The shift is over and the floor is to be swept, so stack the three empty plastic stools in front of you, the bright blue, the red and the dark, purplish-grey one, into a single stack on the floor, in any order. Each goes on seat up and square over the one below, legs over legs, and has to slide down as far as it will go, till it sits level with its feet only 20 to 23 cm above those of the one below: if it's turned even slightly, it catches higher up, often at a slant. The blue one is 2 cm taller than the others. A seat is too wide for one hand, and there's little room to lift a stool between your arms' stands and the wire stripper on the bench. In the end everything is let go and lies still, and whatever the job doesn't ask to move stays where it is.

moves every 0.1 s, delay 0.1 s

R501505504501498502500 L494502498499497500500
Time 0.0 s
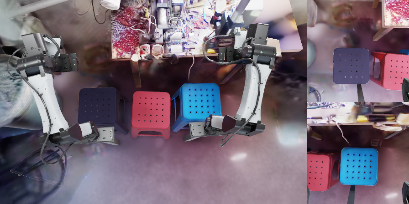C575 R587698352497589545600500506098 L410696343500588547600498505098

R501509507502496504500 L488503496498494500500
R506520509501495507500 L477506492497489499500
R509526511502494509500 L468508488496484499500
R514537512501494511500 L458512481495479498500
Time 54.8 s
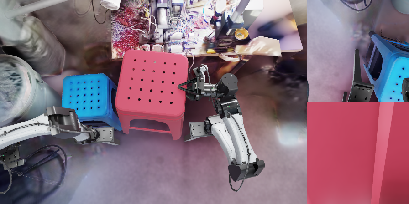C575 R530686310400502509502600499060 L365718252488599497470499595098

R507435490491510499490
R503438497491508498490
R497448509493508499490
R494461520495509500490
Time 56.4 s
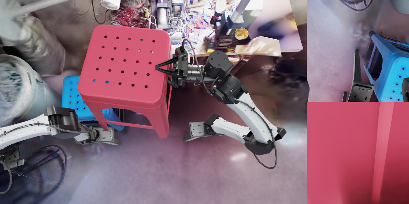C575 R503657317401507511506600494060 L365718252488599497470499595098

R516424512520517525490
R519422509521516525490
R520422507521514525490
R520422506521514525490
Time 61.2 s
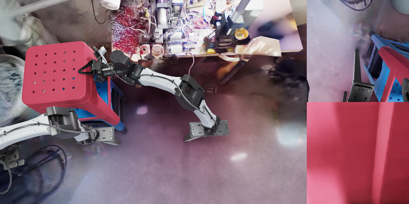C575 R426707332401506485506600500060 L365718252488599497470499595098

R503515505506504516490
R503519505506504516490
R504519505506504516490
R506519504506504516490
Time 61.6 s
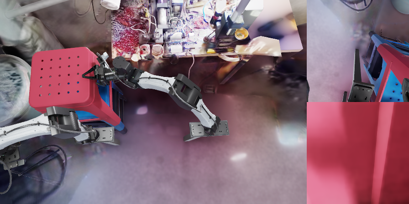C575 R425719333401506485506600500060 L365718252488599497470499595098

R507518504506504516490
R508517504505504516490
R508517504506504517490
R509517504506505518490
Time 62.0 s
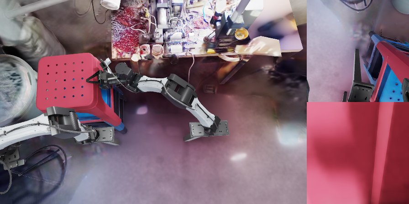C575 R425733333401504485504600501060 L365718252488599497470499595098

R509516505505505516490
R509510504505504515490
R509503504504504513490
R510493504504504513490
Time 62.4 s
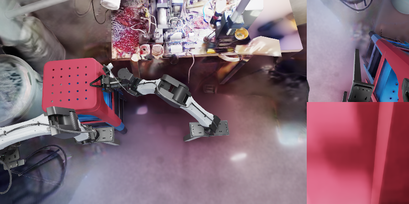C575 R425745333401503486503600502060 L365718252488599497470499595098

R509492504502504510490
R509495503501504508490
R508499504500504506490
R508499504500504506490
R508502504500504505490
R508505504499504504490
R508508504499504503490
R508511504498504501490
R508514504498504500490
R507515504497504500490
R508515504497504500490
R508514504498504500490
R508514504498504500490
R508514504498504500490
R507514504498504500490
R507514504498504500490
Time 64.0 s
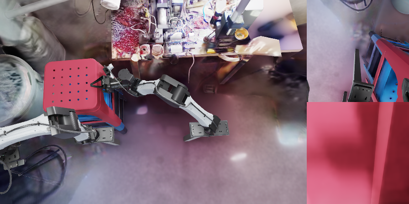C575 R425746333401503486502600502060 L365718252488599497470499595098

R507513503498504500490
R506513502498503500490
R505512502498502499490
R504512502
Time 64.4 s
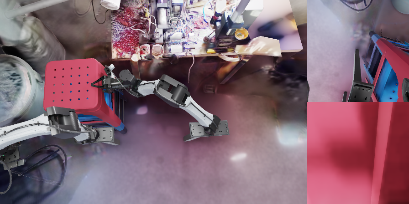C575 R426746333401501488501600501060 L365718252488599497470499595098

R503511501
R502511500
R501510499
R500510499
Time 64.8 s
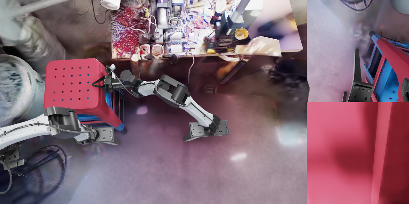C575 R427746334401501489500600501060 L365718252488599497470499595098

R500510499
R500509500
R500509500
R500509500
R500509499
R500509500
R500508500
R500508500
R500508500
R500508500
R500508500
R500507500
R500508500
R500507500
R500507500
R500507500
R500507500
R500507500
R500507500
R500507500500500498539
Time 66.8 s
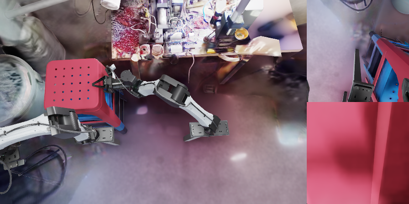C575 R427746334401500489500600501063 L365718252488599497470499595098

R500507500500500498539
R500507500499500498532
R500503500497500497500
R499499500497500497500
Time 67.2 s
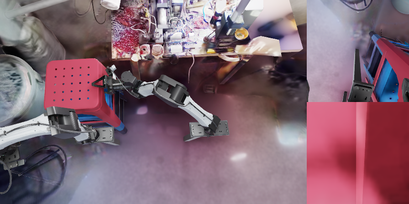C575 R427748334401500489499600503098 L365718252488599497470499595098

R499499500497500497500
R500499500497500498500
R508500500499499495500
R516501498500498492500
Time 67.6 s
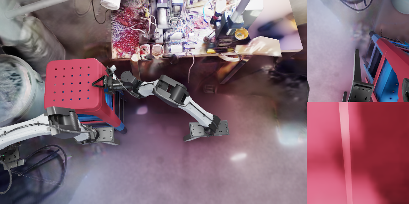C575 R428751333401503489503600501098 L365718252488599497470499595098

R530499497501498488500
R540497498501498486500
R549493501502498486500
R552489502503498487500
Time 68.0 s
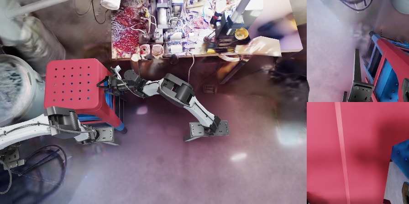C575 R440750334402517489517599501098 L365718252488599497470499595098

R551484501503498493500
R547480501504497500500
R538486500502498502500
R531492500501499501500
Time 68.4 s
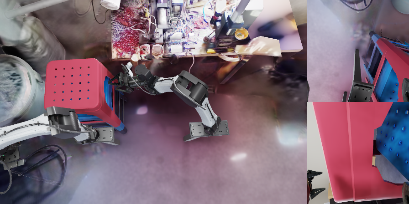C575 R455748336403523490523597500098 L365718252488599497470499595098

R517491498
R508487497503498503500
R502485496503498504500
R502486497503498504500
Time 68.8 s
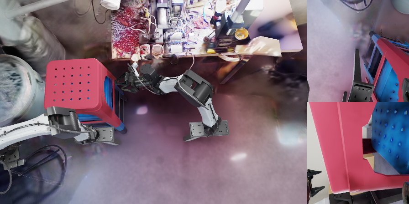C575 R458749336403524490524597499098 L365718252488599497470499595098

R502486497503498504500
R502486497503498504500
R502488498503498503500
R501491499502499502500
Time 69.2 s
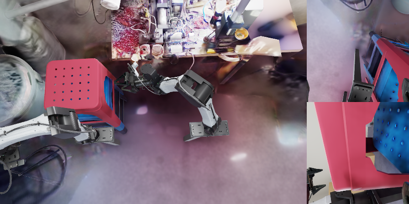C575 R458746335403521489522598501098 L365718252488599497470499595098

R501497500
hold
R500503500
R500502500
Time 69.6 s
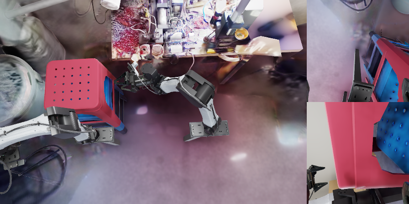C575 R458745335403520489520598502098 L365718252488599497470499595098

hold
hold
hold
hold
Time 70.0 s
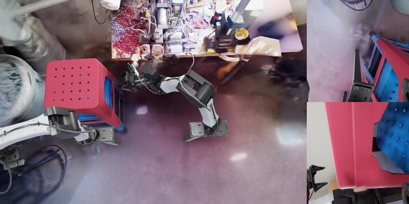C575 R458745335403520489520598502098 L365718252488599497470499595098

hold
hold
hold
hold
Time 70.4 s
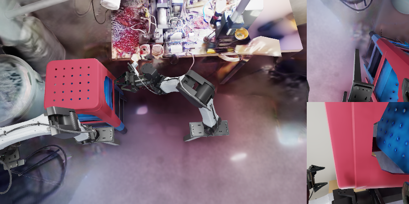C575 R458745335403520489520598502098 L365718252488599497470499595098

hold
hold
hold
hold
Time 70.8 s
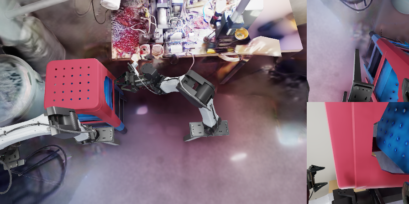C575 R458745335403520489520598502098 L365718252488599497470499595098

done
